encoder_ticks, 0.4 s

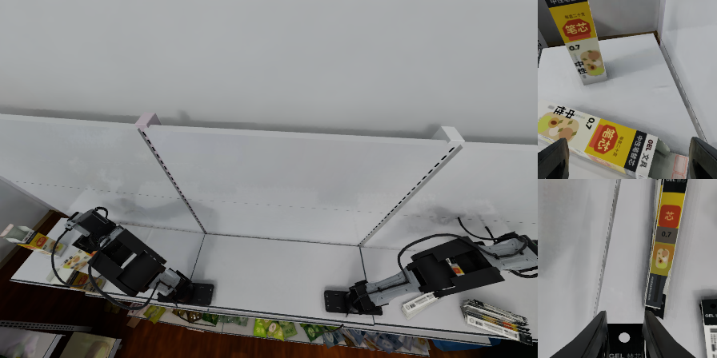R joints -76 104 88 -61 -14 6, 136 -676 142, 30 -15 -94, -94 -19 -27, 24. L joints 61 81 39 14 -17 -5, 157 689 154, 16 88 -45, 98 -20 -5, 75. Camera -121 -12 882, 62 3 -78, 5 -100 0
1188,3230,3048,1356,1884,2120,24,2741,2972,2489,2213,1857,1987,75

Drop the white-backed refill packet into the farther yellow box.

1179,3123,2948,1312,1796,2083,21,2721,2862,2424,2082,1951,1995,76
